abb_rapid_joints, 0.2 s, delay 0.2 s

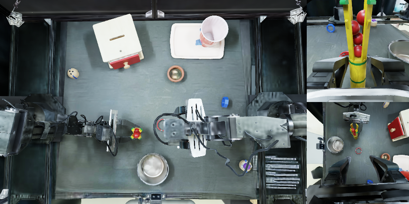R joints 3 -11 19 1 50 1, -26 -64 220, -3 52 -86, 100 4 -1, 61. L joints -10 18 64 -6 -74 1, -51 67 75, -9 -98 -16, -100 9 0, 29. Camera 3 -6 849, 8 1 -100, 0 -100 -1
T_ROB_R: MoveAbsJ [2.6,-10.9,19.2,0.7,49.9,1.1], vmax, fine, tool0;
T_ROB_R: g_MoveTo 61.5;
T_ROB_L: MoveAbsJ [-10.2,18.5,63.5,-5.5,-74.3,1.1], vmax, fine, tool0;
T_ROB_L: g_MoveTo 29.0;

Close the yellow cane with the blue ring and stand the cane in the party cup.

T_ROB_R: MoveAbsJ [0.5,-18.5,27.3,1.1,55.1,1.0], vmax, fine, tool0;
T_ROB_R: g_MoveTo 62.6;
T_ROB_L: MoveAbsJ [-9.9,18.2,63.7,-4.7,-73.5,0.8], vmax, fine, tool0;
T_ROB_L: g_MoveTo 0.0;
